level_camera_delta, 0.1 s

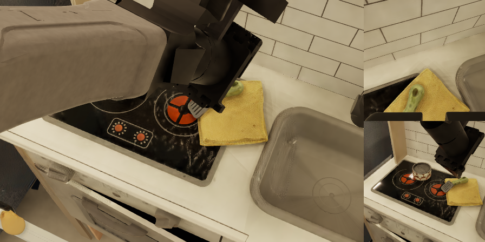R 49 519 317, 46 78 42, 72 -5 -69, 0. Camera 675, 0 88 47, 100 0 0

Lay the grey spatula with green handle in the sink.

R503508512502513500540
